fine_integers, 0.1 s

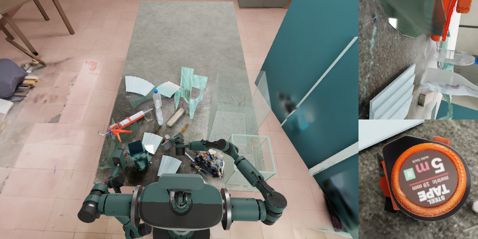R 492 113 55, 37 34 -87, 68 -74 0, 82. L 401 408 98, 93 -3 -38, 38 2 93, 86. Camera -128 -9 1357, 53 3 -85, 3 -100 -1
49174,11334,5488,-26710,-10390,-7136,8168,40108,40806,9823,14803,14761,9646,8600

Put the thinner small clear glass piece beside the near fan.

48965,11102,6557,-26800,-10307,-7129,7828,40107,40806,9823,14794,14765,9647,8600
